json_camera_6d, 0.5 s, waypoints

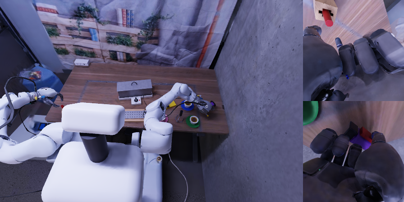R 448 50 1262, 27 21 94, -59 -73 33, 37, tips -52 -141 240, -48 -187 240, -19 -135 144, 4 -133 147, 21 -137 140. L -679 15 1157, -8 56 82, 17 -81 57, 39, tips -83 142 217, -83 191 217, -35 142 114, -14 142 109, 7 145 107. Camera 1100, 0 -60 -80
{"right": {"position": [0.448, 0.050, 1.262], "rotation": [-0.758, 0.647, 0.075, -0.594, -0.734, 0.330], "gripper": 0.037, "thumb": [-0.052, -0.141, 0.240], "index": [-0.048, -0.187, 0.240], "middle": [-0.019, -0.135, 0.144], "ring": [0.004, -0.133, 0.147], "little": [0.021, -0.137, 0.140]}, "left": {"position": [-0.679, 0.015, 1.157], "rotation": [-0.982, -0.188, 0.033, 0.173, -0.806, 0.567], "gripper": 0.039, "thumb": [-0.083, 0.142, 0.217], "index": [-0.083, 0.191, 0.217], "middle": [-0.035, 0.142, 0.114], "ring": [-0.014, 0.142, 0.109], "little": [0.007, 0.145, 0.107]}}

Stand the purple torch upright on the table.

{"right": {"position": [0.427, 0.003, 1.221], "rotation": [-0.533, 0.742, 0.407, -0.806, -0.591, 0.022], "gripper": 0.038, "thumb": [-0.052, -0.141, 0.240], "index": [-0.048, -0.187, 0.240], "middle": [-0.019, -0.135, 0.144], "ring": [0.004, -0.133, 0.147], "little": [0.021, -0.137, 0.140]}, "left": {"position": [-0.679, 0.015, 1.157], "rotation": [-0.982, -0.188, 0.035, 0.174, -0.806, 0.566], "gripper": 0.040, "thumb": [-0.083, 0.143, 0.217], "index": [-0.083, 0.190, 0.217], "middle": [-0.035, 0.142, 0.113], "ring": [-0.014, 0.141, 0.109], "little": [0.007, 0.145, 0.107]}}
